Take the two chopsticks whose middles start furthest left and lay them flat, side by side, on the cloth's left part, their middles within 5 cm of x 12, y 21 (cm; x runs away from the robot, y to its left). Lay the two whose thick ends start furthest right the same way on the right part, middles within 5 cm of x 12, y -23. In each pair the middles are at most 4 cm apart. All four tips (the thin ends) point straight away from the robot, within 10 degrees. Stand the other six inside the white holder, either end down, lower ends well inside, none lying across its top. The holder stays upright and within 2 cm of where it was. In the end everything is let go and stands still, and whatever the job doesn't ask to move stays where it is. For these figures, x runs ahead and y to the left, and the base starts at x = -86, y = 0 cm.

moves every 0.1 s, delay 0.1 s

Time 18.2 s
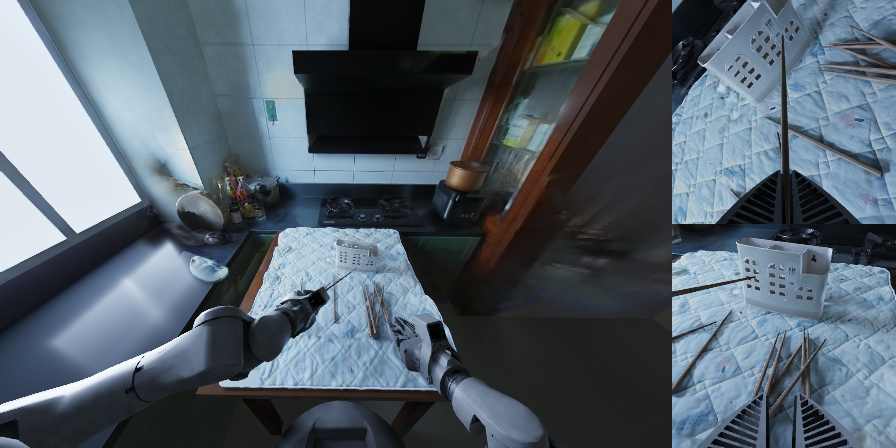C533 R545642330481556581597500523020e561582177 L484637350520563575549559436005e393572263 E500533

L503474523509511515496e500459555
L501472526509511516495
L497464536512511516495
L499460540512511516495
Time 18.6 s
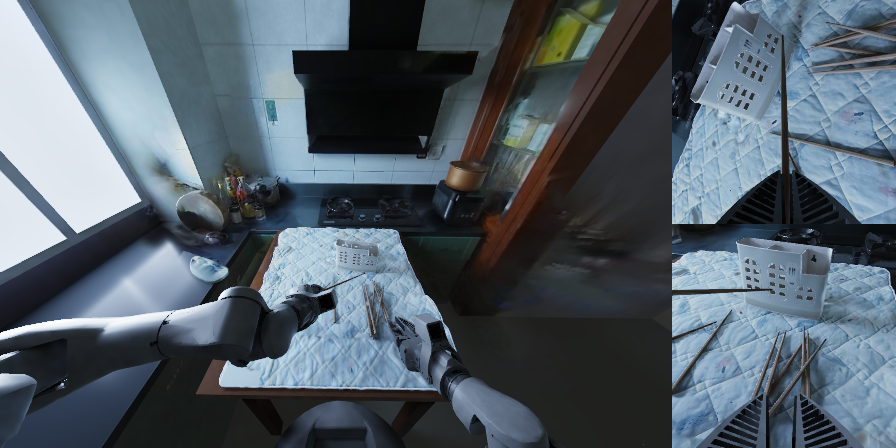C533 R545642330481556581597500523020e561582177 L488633352521563575527570434005e395560281 E500533

L501463536511511516495e519436550
L505460538512511515496
L507463534510511514496
L508467530508512515496
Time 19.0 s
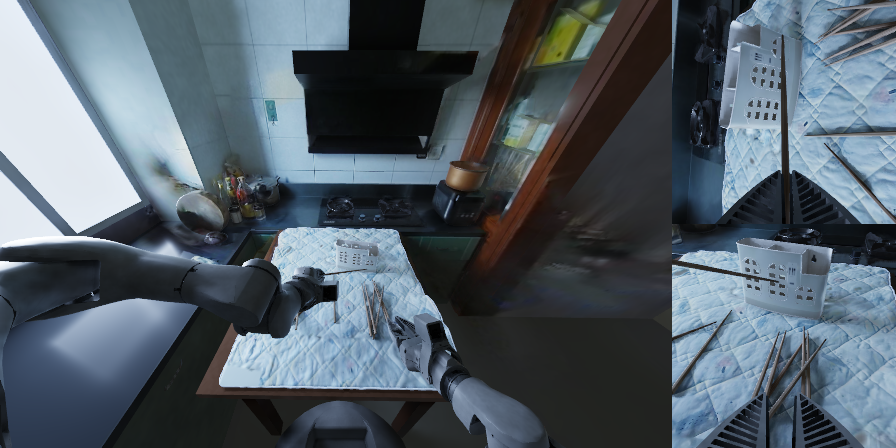C533 R545642330481556581597500523020e561582177 L488624362520559578499580440005e403537300 E500533

L508469528508512515495
L509468528508512515495
L509471526507513515496e536435512
L510471526507513515495e540432506
